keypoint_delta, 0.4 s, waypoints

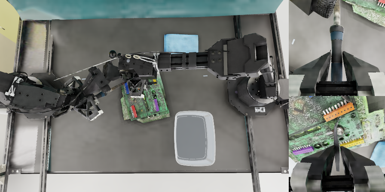R -14 726 192, 27 96 -2, 8 0 100, 5. L -202 677 121, 17 96 20, 58 6 -82, 18. Camera 813, -2 98 19, 100 2 0

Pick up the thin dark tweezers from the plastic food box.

R505515499499500505499500496 L499502501489499514510501485
